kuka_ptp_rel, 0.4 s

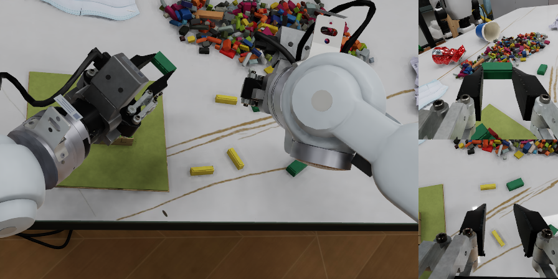R joints 69 21 -98 111 143 -23 56, 571 -355 127, 64 -12 -76, -24 -97 -5, 30. L joints -15 -73 64 -93 -67 5 -29, 613 -225 127, 69 -71 -14, -72 -66 -22, 31. Camera -15 -13 854, 55 -28 -78, -16 -96 23

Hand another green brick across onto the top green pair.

R: PTP_REL {A1 -5.70, A2 5.23, A3 -1.55, A4 -4.28, A5 9.99, A6 20.89, A7 13.27}
R: GRIP(31.2)
L: PTP_REL {A1 10.07, A2 -7.29, A3 -4.54, A4 -3.15, A5 -1.81, A6 2.08, A7 -32.25}
L: GRIP(20.3)
